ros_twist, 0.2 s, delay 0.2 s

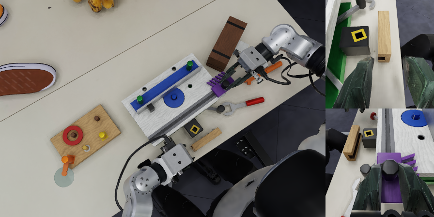R 255 -150 99, 0 87 -49, 100 0 0, 18. L 173 34 64, -4 -83 -56, -100 4 0, 33. Camera 164 128 771, 20 -15 -97, -59 -81 1

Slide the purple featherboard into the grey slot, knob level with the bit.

right_twist: {linear: {x: -0.001, y: 0.040, z: -0.003}, angular: {x: 0.00, y: 0.00, z: 0.00}}
right_gripper: {position: 0.000}
left_twist: {linear: {x: 0.001, y: 0.001, z: 0.000}, angular: {x: 0.00, y: 0.00, z: 0.00}}
left_gripper: {position: 0.032}
